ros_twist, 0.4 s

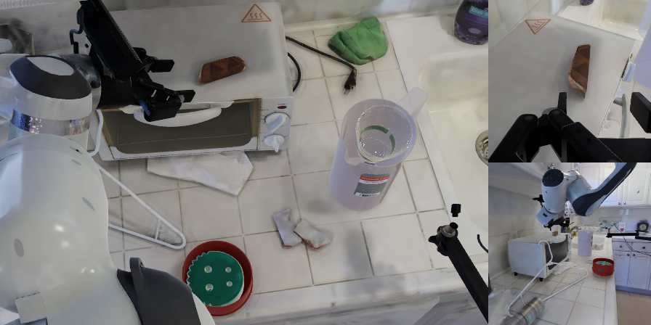R 714 -34 254, 34 -76 -55, -91 -41 1, 67. Camera 129 -67 1076, 46 -6 -89, -12 -99 0

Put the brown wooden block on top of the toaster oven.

twist: {linear: {x: -0.030, y: 0.023, z: 0.007}, angular: {x: -0.01, y: 0.00, z: 0.01}}
gripper: {position: 0.087}
